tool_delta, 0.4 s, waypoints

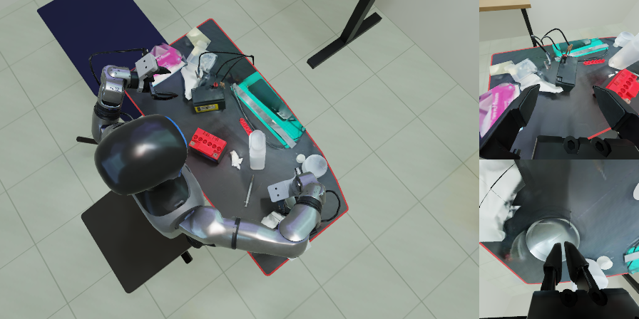R 170 864 107, -4 100 -2, -26 1 96, 6. L -212 733 420, 79 57 23, 32 -5 -95, 82. Camera 905, 0 97 24, 100 0 0

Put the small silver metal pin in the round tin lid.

R527511502499500523514 L500500500
